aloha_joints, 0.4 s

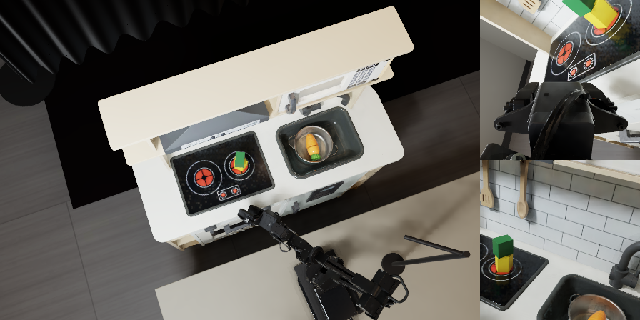R joints 29 -29 63 -3 -16 60, 241 140 120, 82 48 -30, 6 -60 -80, 46. Camera 65 238 1425, 24 -10 -97, -41 -91 0
[0.514, -0.512, 1.105, -0.055, -0.285, 1.040, 0.89]

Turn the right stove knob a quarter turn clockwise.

[0.769, -0.389, 1.375, 0.425, -0.817, 0.939, 0.63]
